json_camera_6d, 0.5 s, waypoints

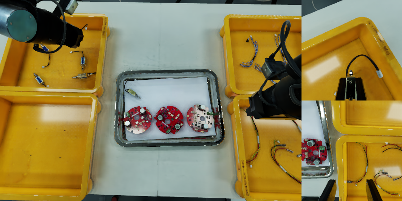R 289 28 461, 1 29 96, 100 -2 0, 47. L -250 -220 599, 27 -19 94, 87 46 -16, 12. Camera 589, -1 -29 -96
{"right": {"position": [0.289, 0.028, 0.461], "rotation": [-0.014, -0.956, 0.294, 1.000, -0.015, -0.001], "gripper": 0.047}, "left": {"position": [-0.250, -0.220, 0.599], "rotation": [0.406, -0.866, -0.290, 0.873, 0.462, -0.158], "gripper": 0.012}}

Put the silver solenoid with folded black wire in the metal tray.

{"right": {"position": [0.289, 0.028, 0.461], "rotation": [-0.014, -0.956, 0.294, 1.000, -0.015, -0.002], "gripper": 0.048}, "left": {"position": [-0.079, -0.119, 0.548], "rotation": [0.422, -0.857, -0.295, 0.863, 0.480, -0.157], "gripper": 0.000}}
